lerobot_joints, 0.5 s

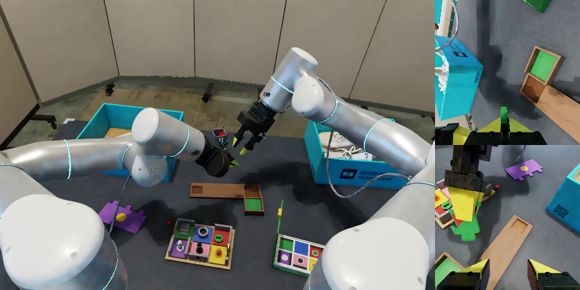R joints -89 49 -9 78 -57 11 -14, 817 -47 197, -27 48 -83, 78 61 9, 39. L joints 85 58 24 108 94 66 10, 740 -26 200, 37 -65 -66, -33 58 -75, 6. Camera 15 -3 911, 75 3 -66, 7 -100 4
{"right_j1.pos": -89.5, "right_j2.pos": 48.6, "right_j3.pos": -9.4, "right_j4.pos": 78.5, "right_j5.pos": -57.0, "right_j6.pos": 10.5, "right_j7.pos": -14.2, "right_grip.pos": 46, "left_j1.pos": 85.3, "left_j2.pos": 58.0, "left_j3.pos": 23.7, "left_j4.pos": 108.2, "left_j5.pos": 94.2, "left_j6.pos": 66.2, "left_j7.pos": 10.3, "left_grip.pos": 7}

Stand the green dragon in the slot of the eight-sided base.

{"right_j1.pos": -105.2, "right_j2.pos": 27.0, "right_j3.pos": -0.4, "right_j4.pos": 56.9, "right_j5.pos": -68.5, "right_j6.pos": 9.6, "right_j7.pos": 1.6, "right_grip.pos": 90, "left_j1.pos": 87.0, "left_j2.pos": 58.3, "left_j3.pos": 23.1, "left_j4.pos": 109.5, "left_j5.pos": 94.6, "left_j6.pos": 64.2, "left_j7.pos": 4.3, "left_grip.pos": 0}
